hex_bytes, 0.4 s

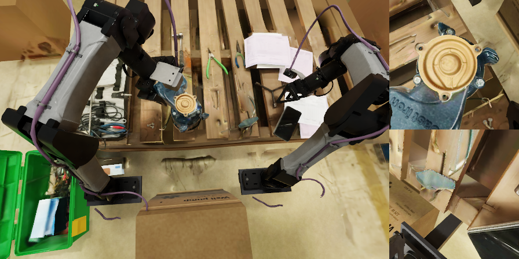R 385 597 280, -48 85 -22, 76 53 38, 88. L -60 469 243, 52 83 -20, -39 3 -92, 89. Camera 722, 4 97 24, 100 -4 0

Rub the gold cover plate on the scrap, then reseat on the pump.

7FD8057FC80080080000B7FF7FE8088047F17FF014
